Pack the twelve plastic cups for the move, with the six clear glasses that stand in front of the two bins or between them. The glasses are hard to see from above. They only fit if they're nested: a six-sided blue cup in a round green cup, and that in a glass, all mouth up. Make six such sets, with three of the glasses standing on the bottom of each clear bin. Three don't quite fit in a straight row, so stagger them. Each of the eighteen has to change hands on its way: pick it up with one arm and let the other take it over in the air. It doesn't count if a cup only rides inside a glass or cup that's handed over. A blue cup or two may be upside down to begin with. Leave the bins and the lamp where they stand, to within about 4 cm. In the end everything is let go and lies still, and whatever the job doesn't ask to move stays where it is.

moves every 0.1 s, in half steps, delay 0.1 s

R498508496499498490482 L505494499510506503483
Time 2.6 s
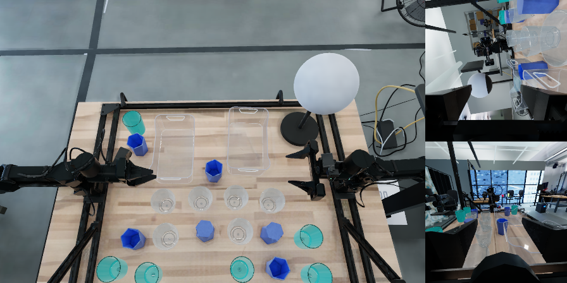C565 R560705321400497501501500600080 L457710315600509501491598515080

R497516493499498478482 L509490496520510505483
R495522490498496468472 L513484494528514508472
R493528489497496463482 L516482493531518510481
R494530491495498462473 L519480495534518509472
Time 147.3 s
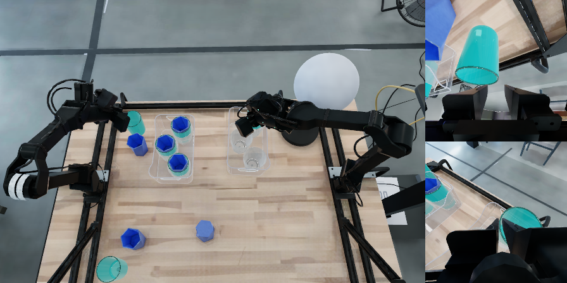C565 R535718378459570558578495562006 L415730387542574552420504560026

R500568500 L506530509
R500550500 L506520506500500500492
R500532500 L502512504500500500492
R500512500498500499517 L502506501500500500477
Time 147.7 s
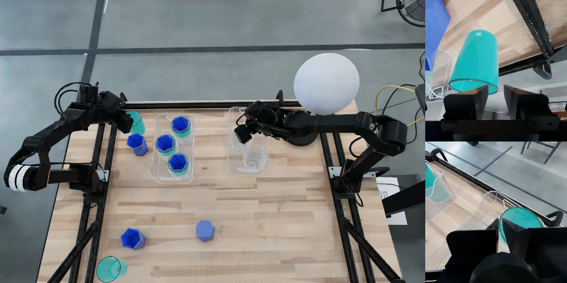C565 R535728378459570558578495562006 L416734389542574552420503560020

R500506500498500499517 L500504500500500500481
R500502500500500500513 L500502500500500500493
hold
hold
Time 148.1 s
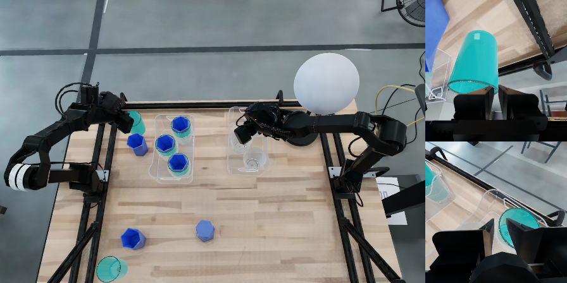C565 R535729378459570558578495562021 L416735389542574552420503560006

hold
hold
R502486497 L500482500
R505468491 L501464498
R501452479500494500500 L500434500
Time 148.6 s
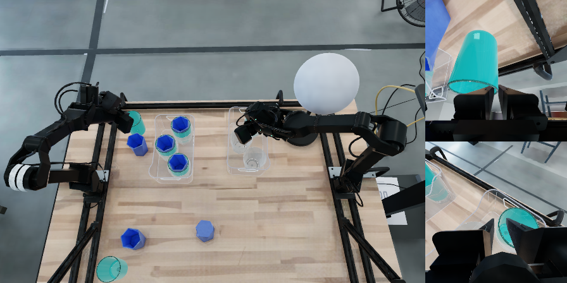C565 R535726378459570558578495562021 L416732388542575552420504560006

R494444471500488500500 L499416502
R483442466500480500500 L509404496500502500496
R474444466500474500500 L519402488
R471446466500474500507 L536414475502508501496
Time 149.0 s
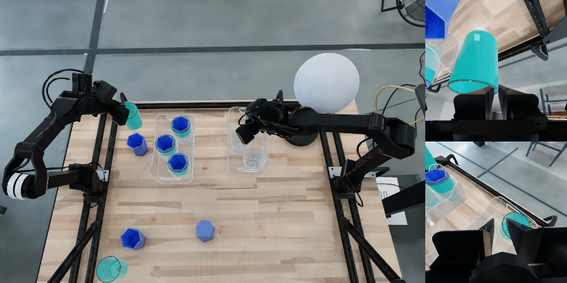C565 R532715372453570553571495570021 L418715388542575551421504561006

R471448466500474500507 L548430468502512501496
R484470481500486500500 L532462478500508500496
R494490494 L509484494
hold
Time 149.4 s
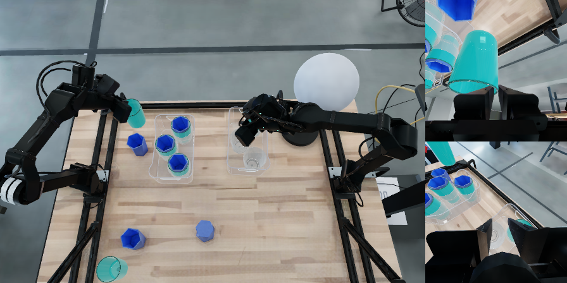C565 R529709367447571547562495578027 L424706384545575549424504564006

hold
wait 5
R488492488500490500500 L516484489500504500496
R479484478500480500500 L532464478501508498496
R468476469502472501500 L549468466501512498496
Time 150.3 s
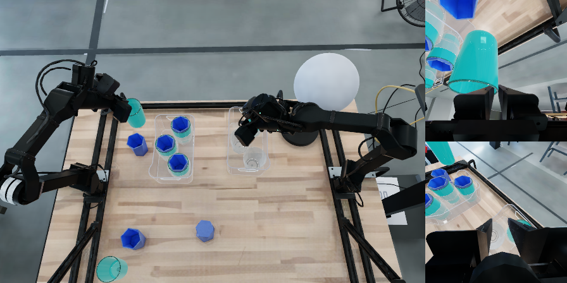C565 R527708366444571544558495581027 L427703382546575548425504567006

R465476465502470501500 L556480462500514500496
R464474464500470500500 L560490459500514500496
R464474464500470500500 L560492459500514500496
R465476462500470500500 L560496459500514500496
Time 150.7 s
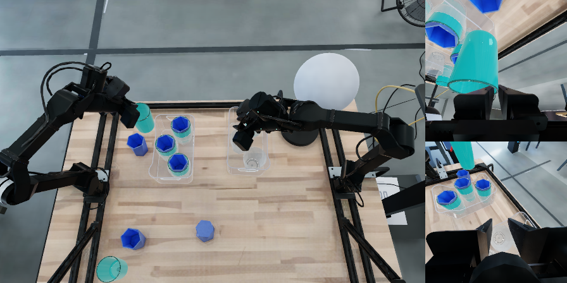C565 R520703359436570531540496592027 L438700374550575543432503573006

R465476462502470501500 L560496459500514500496
R465474462502468501500 L560498459500514500496
R465474462502468501500 L560496459500514500496
R465474462500470500500 L560496459500514500496
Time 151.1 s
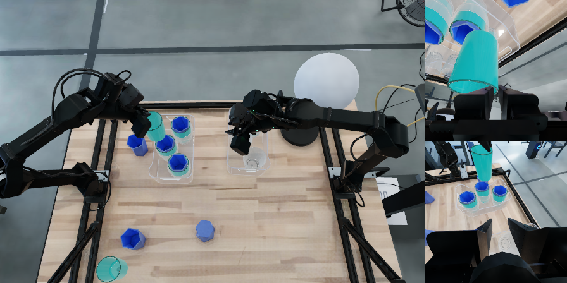C565 R513698351430570517520495598027 L450699366554575537440503580006

R465474462500470500500 L562494460500514500496
R465474462500470500500 L562496460500514500496
R464476464502470501500 L561496458500514500496
R465478462502468501500 L560496459500514500496
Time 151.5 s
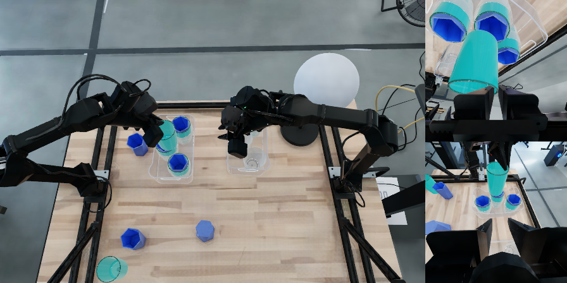C565 R505693344428570503499496600027 L463699357558575531449503586006

R465478462500468500500 L560494459500514500496
R465478462500470500500 L560496459500514500496
R462480463502472501500 L561496458500514500496
R460488462502472501500 L554496465499514497496
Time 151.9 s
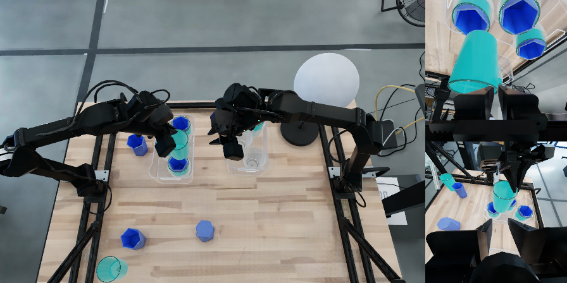C565 R498690337429569488479496598027 L475698349560576525458503591006

R459488463502472501500 L547496470501512498496
R460502466500476500500 L525498485
R462508470500480500500 L509500494
R475510483500488500500
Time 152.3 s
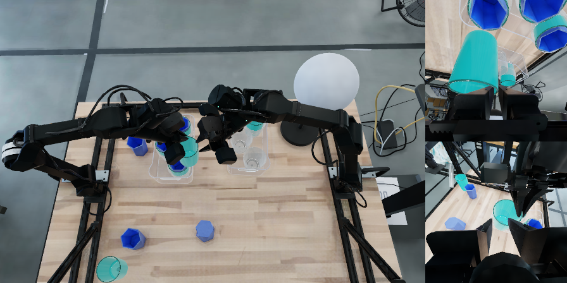C565 R490690330432569476462495593027 L481698345562575522463503593006

R482514491
R484520492
R484520495
R487516494
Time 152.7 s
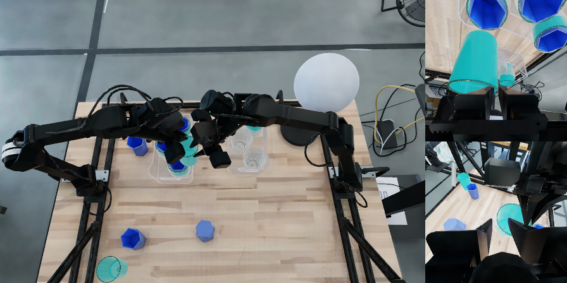C565 R486693328433569474460495592027 L481698345562575522463503593006

R487512494
R488512497
R490508497
R492508498
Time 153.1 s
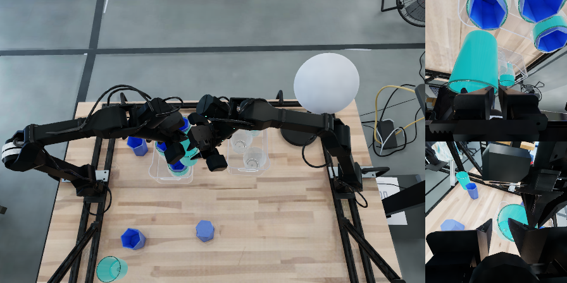C565 R484696327433569474460495592027 L481698345562575522463503593006

R492506498
R492506498500500500490
R492506498500500500490
R494504499500500500493
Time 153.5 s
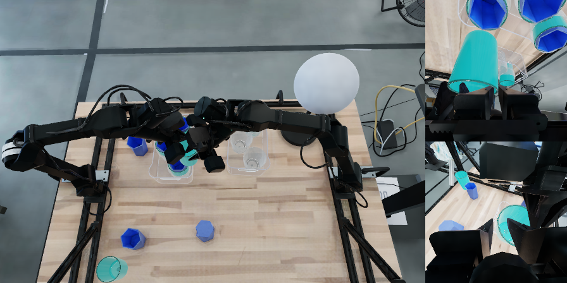C565 R483697327433569474460495592018 L481698345562575522463503593006

R498502499500500500481
R500500500502500501482
R500500500500500500493
R499500502500502500494
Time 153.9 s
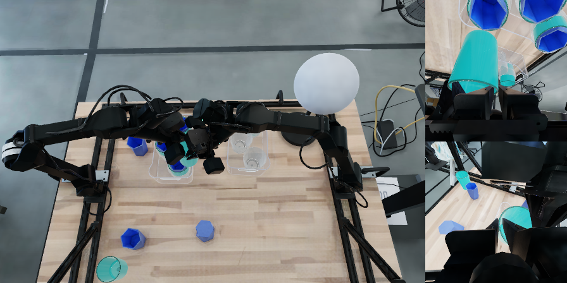C565 R483698326433569474459495591007 L481698345562575522463503593006

R499498502500500500494
hold
hold
hold
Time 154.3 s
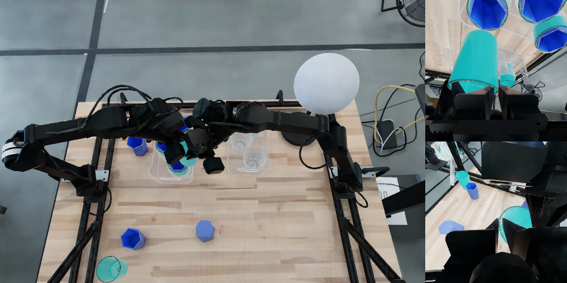C565 R483698326433569474459495591007 L481698345562575522463503593006

hold
L498496499498500499522
L497494498498500499522
L481474493499500502517
L466458486
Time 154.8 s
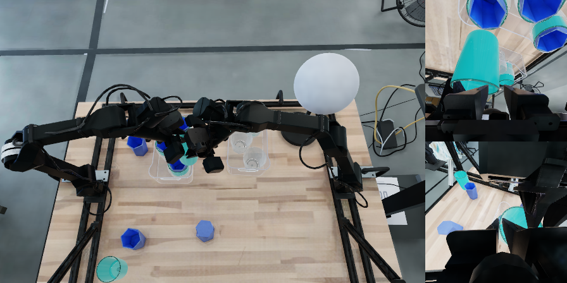C565 R482697327433570475460495592006 L479696345562575522462503593026

R508502502500502500495 L460464469500514500500
R515502507500506500495 L462486451500526500500
R521504515500510500495 L466506440500536500500
R525506520500512500495 L470514437500538500500
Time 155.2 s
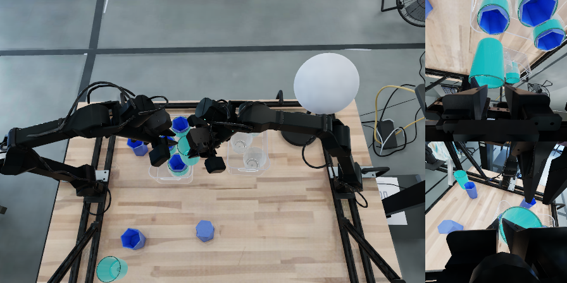C565 R485698328432570477463495593006 L472691337565575513475504597027

R529506522500512500495 L470520437500540500500
R528504519500510500495 L471520436500540500500
R529506518500510500495 L473520437500540500500
R528504519500512500495 L473520437498540499500
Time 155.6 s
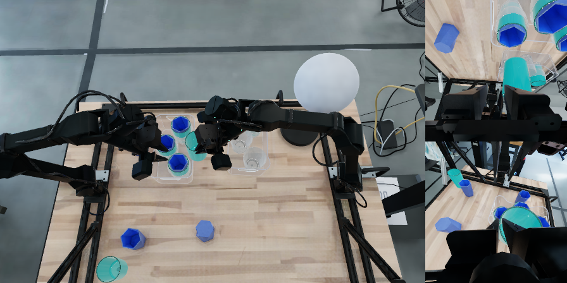C565 R491698332430570482470495595006 L467695325566575495503504600027

R528506519498512499495 L472522438498538499500
R528502519500512500495 L472522438500540500500
R530506520500512500495 L473524437500540500500
R530504520500512500495 L473522437501540498500
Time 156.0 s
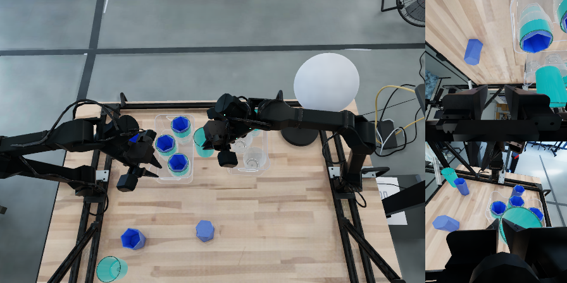C565 R496699336429570488479495598006 L461699313563574477530505595027

R530504520500512500495 L472524438500540500500
R528504519500512500495 L474522439500540500500
R528506519500512500495 L472522438498540499500
R529506522500512500495 L472522438498538499500
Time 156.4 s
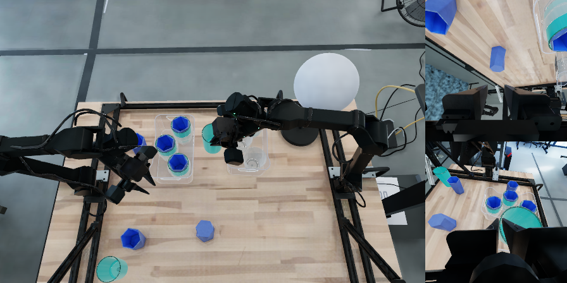C565 R502700340428570494487495599006 L456703300555573460554505584027

R529504522500512500495 L472522438498540499500
R528504519500510500495 L472520438501540498500
R528506519498510499495 L472522438500540500500
R530506520498512499495 L472522438498538499500
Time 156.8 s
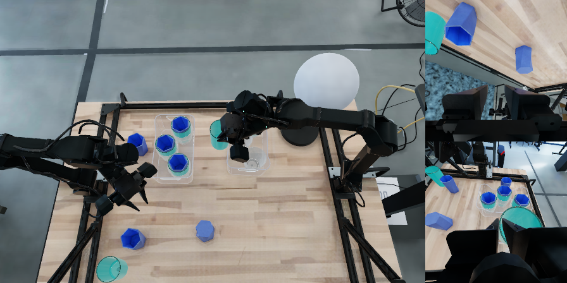C565 R508700344428570499494495600005 L451707288542573446575505566027

R531506519500512500495 L471522440498538499500
R530506520500512500495 L469524439500540500500
R528506519500512500495 L470524437500540500500
R528506519500512500495 L472524438499540497500
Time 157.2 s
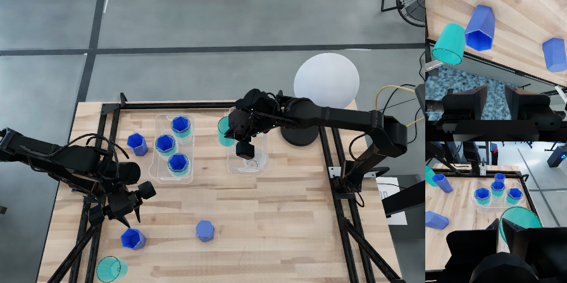C565 R514701348428570505502495600005 L446711276527572436590505544027

R529510518500510500495 L471524440499538497500
R528512519500510500495 L471524440498538499500
R528512519500510500495 L473526441500538500500
R526514518498512499495 L471526440500538500500
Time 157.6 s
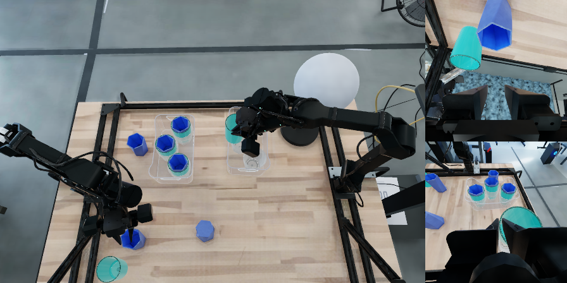C565 R519703352429569510509495599005 L440716263510571431598505519027

R515510509499508497495 L482516464498522499500
R514512508501506498495 L485514470498518499500
R512512507 L485518467500520500500
R514516508500504500495 L482518464500522500500
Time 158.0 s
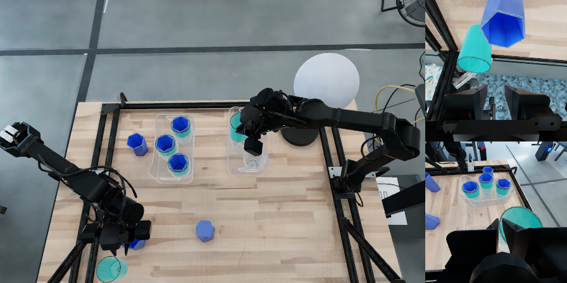C565 R523705354430570514515495599005 L436720256499571430600505503027

R509510505 L492510479498514499500
R503508502 L493510484500508500500
R503512502 L493512484500508500500
R504512500500502500495 L493514484500508500500
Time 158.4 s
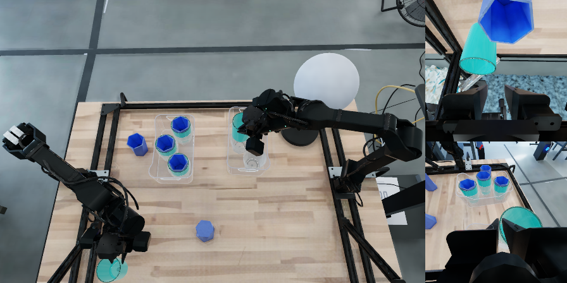C565 R524707355430570515516495599005 L435722251493571430600504495027

R503510502 L495514490
R502508501 L495510490500506500500
R500506500 L495508492
R502506501 L497506493
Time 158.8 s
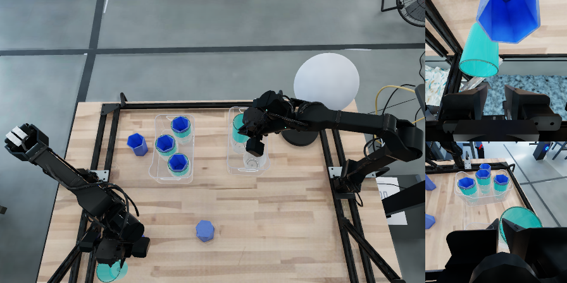C565 R524708355430570515516495599005 L434724250491571430600504492027

R502504501 L495508492500504500500
R502506501 L495508492
L499506495500504500500
L498504496
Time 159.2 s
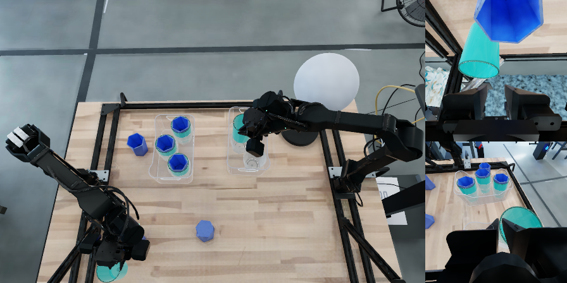C565 R524709355430570515516495599005 L434725248490571430599504490027

hold
hold
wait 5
R500518500 L499508497
R500534500498500499495 L500518493
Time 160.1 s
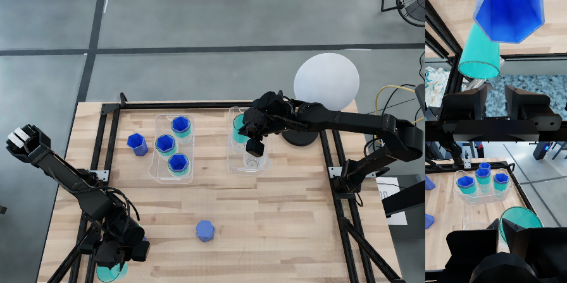C565 R524710355430570515516495599005 L433726248489571430599504489027

R502556501 L500528488
R497564501 L499532486
R499570502 L498530487
R499570502 L497528489
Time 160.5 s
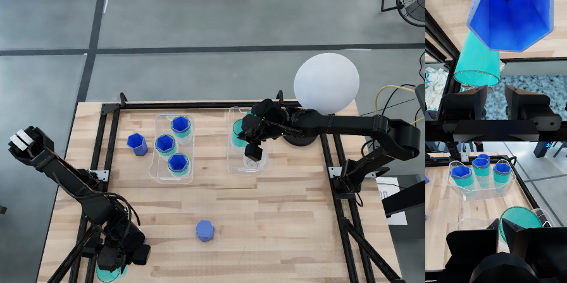C565 R525722355430570515517495599005 L433732245489571430599504488027

R500552500 L500520493500500500491
R498530499 L501514494500500500491
R498512499500500500517 L501506498500500500477
R500504500500500500517 L500502500500500500482
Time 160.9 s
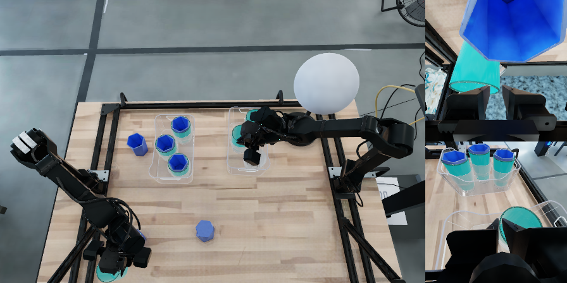C565 R525729355430570515517495599008 L433735244489571430599504488008

R500502500500500500513 L500500500501500498493
hold
hold
hold
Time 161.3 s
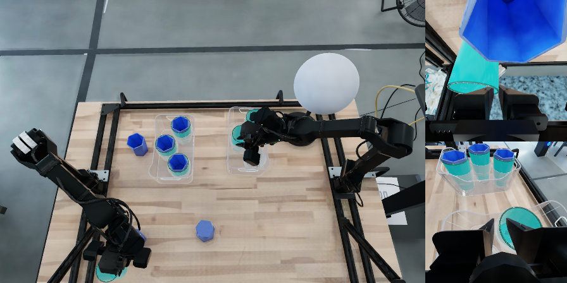C565 R524729355430570515517495598021 L433735244489571430599503488006

hold
R505490499 L500484500
R508476498 L502466501
R511462490 L499440502
R513452487 L500424500
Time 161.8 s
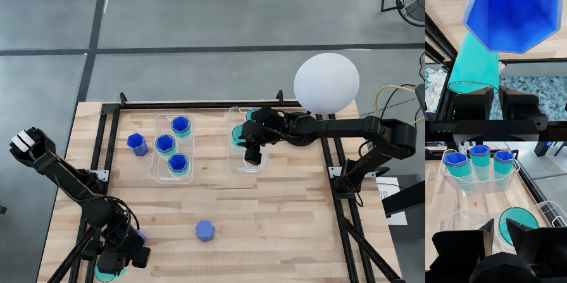C565 R526725355430570515517495599021 L433729244489571431599504489006

R507450474501496498505 L506412506500494500496
R500450465499494497505 L512410512500490500496
R495452462498494499505 L527424526498480499496
R492452467500494500500 L538438535498474499496
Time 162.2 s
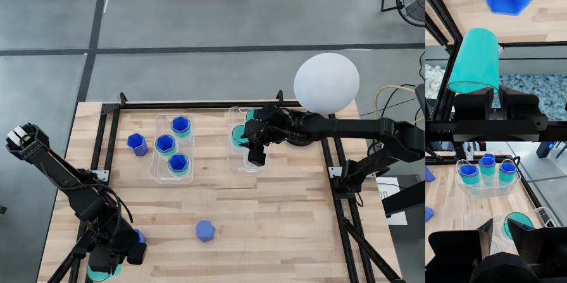C565 R526715348430571513513495599026 L436712247494571430600503495006

R495472481 L528468524500482500496
R499490495 L509488508500494500496
hold
hold
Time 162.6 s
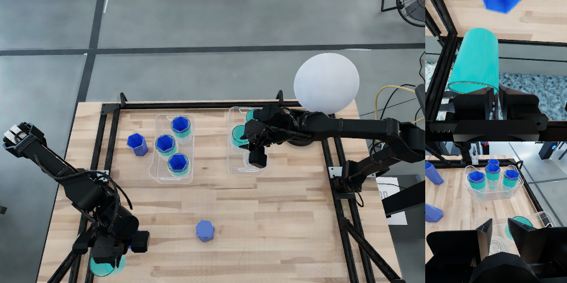C565 R526712346430571512512495599027 L439708250500571430600504504006

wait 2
R496494488 L516498517500488500496
R493490477500496500500 L532498531500476500496
R488484467500494500500 L547496542500466500496
R487484464500494500500 L553496548499462502496
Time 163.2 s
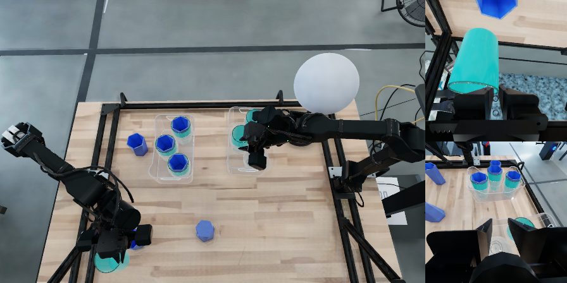C565 R524710342430571510509495599027 L444707255510571430598504517006

R486482461500494500500 L556494550500462500496
R487482464500494500500 L555494552500462500496
R487482464500492500500 L553494551500462500496
R486484461499492497500 L555496552499460502496
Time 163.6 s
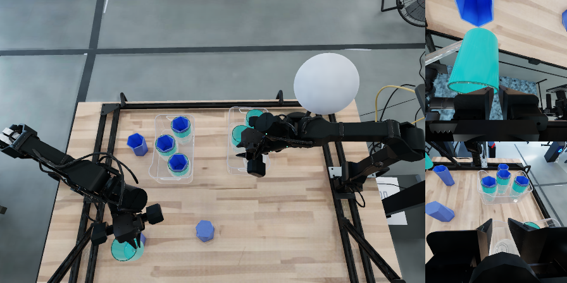C565 R522707335430571506504495600027 L455706266528571435590504543006

R486482461499494497500 L555494552500460500496
R486482461500494500500 L553494551500460500496
R488482462500494500500 L555494552500460500496
R488482462500492500500 L555492552500460500496
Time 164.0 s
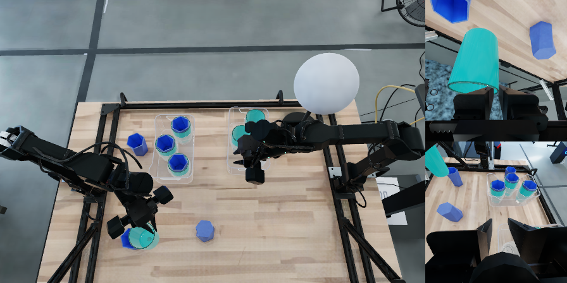C565 R519704327430572503499495600027 L466706276544571445575504566006

R488482462500492500500 L557492553500460500496
R486484461500494500500 L555494552500462500496
R486484461498494499500 L553494551500462500496
R486482461498494499500 L554492554500460500496
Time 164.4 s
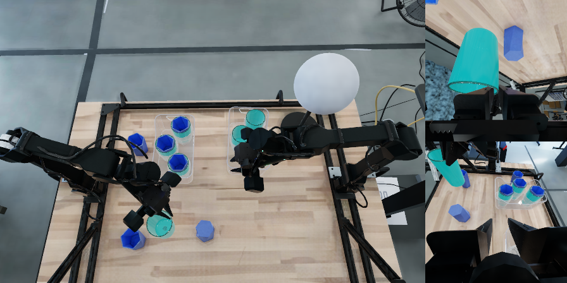C565 R516700319431572500495495600027 L476705286557572459555504584006

R487484464501494498500 L555492552500460500496
R485482463500494500500 L557492553498460499496
R485484463500494500500 L554492554498460499496
R486486461500494500500 L554494554500460500496
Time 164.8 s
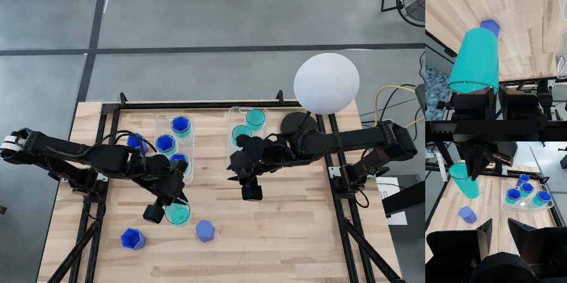C565 R513697311431572497490495599027 L487704297566572476530504595006

R486484461500492500500 L554494554500462500496
R486486461499492497500 L554494554500462500496
R483490462499494497500 L551492555500460500496
R483492462500494500500 L550492552498460499496
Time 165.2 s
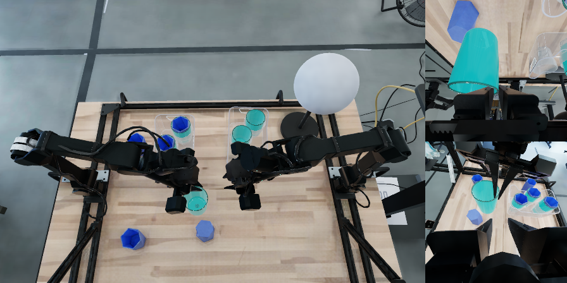C565 R511695304432573493485495599027 L497703307569572495504503600006

R488494477 L531496533498476499496
R486500477500496500500 L526498527500480500496
R481502474498496499500 L530494528500480500496
R486502480 L523496521500484500496
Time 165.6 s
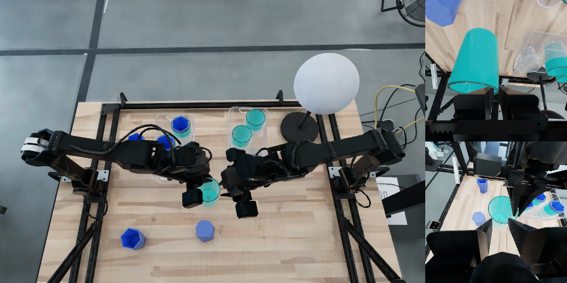C565 R507695298432573491482495598027 L503702313569572507486504599006

R487512490 L508498510500492500496
R486518496
R490516497
R489512498
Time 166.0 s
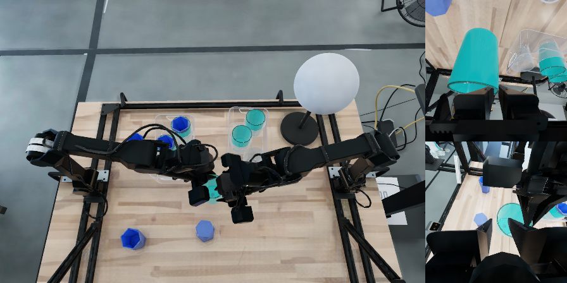C565 R505698297433573491481495598027 L504702314569572509483504598006

R489514498
R488512500
R491510499
R492508498
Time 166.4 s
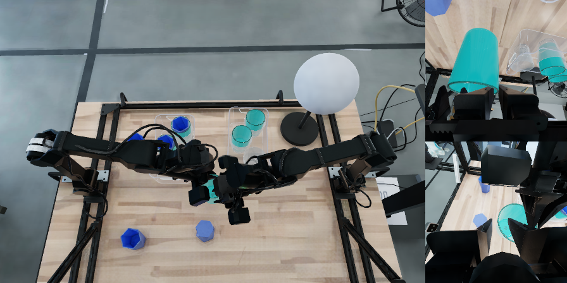C565 R503700297433574491482495598027 L504702315569572509483504598006

R492506498
R492508498500498500490
R491506499500498500490
R494506499500500500494
